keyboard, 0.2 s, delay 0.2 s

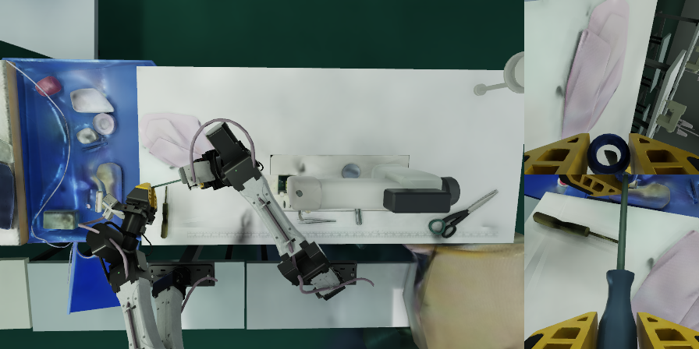R -149 902 -118, -70 65 -30, -32 10 94, 24. L -289 902 -154, 23 54 81, -5 -83 56, 23. Camera 1010, 3 99 -13, 100 -3 0

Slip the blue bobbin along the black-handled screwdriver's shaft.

R> x24 L> d6 f1 w1 x10
